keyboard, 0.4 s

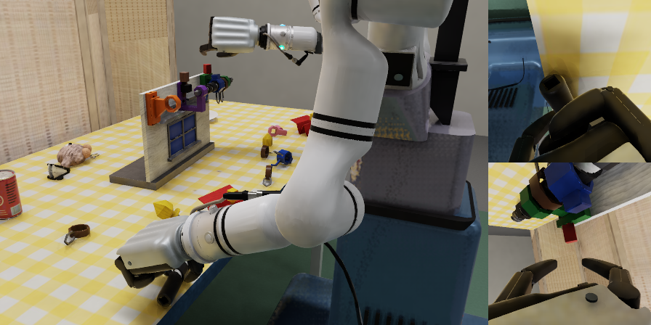R -82 126 1121, -52 51 69, -85 -20 -49, 29, tips -7 74 133, -6 126 140, -14 89 85, -32 88 81, -51 93 79. L -96 381 527, 19 87 46, -90 -3 44, 21, tips 13 73 133, 16 119 139, 20 86 84, 37 87 77, 55 94 72. Camera 391, 0 35 93, 100 0 0

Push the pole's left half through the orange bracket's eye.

R> z3 L> r32 w1 x21
